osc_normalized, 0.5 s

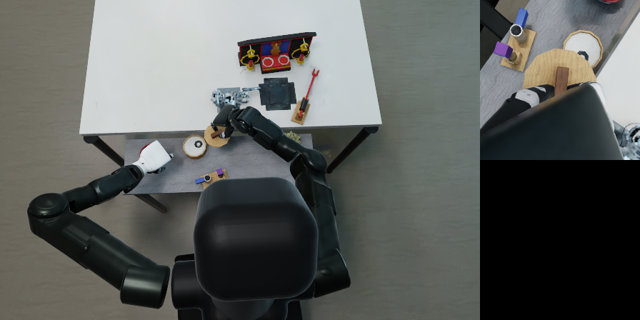R 483 39 90, -19 38 -90, 85 53 5, 13, tips -33 68 205, -24 99 199, -28 70 135, -50 80 129, -71 91 124. L 410 232 28, 22 -25 -94, 69 -65 33, 43, tips 10 51 215, 6 113 210, 19 64 148, 41 72 143, 64 83 142. Camera 33 -11 1188, 30 -2 -95, -6 -100 0

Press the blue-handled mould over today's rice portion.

[-0.006, -0.001, 0.001, 0.000, -0.006, -0.006, 1.00, 0.000, 0.000, 0.000, 0.000, 0.000, 0.000, 0.000, 0.000, 0.000, 0.000, 0.000, 0.000, 0.000, 0.000, 0.000, -0.147, -0.161, -0.014, -0.358, 0.186, 0.409, -0.05, 0.000, 0.000, 0.000, 0.000, 0.000, 0.000, 0.000, 0.000, 0.000, 0.000, 0.000, 0.000, 0.000, 0.000, 0.000]
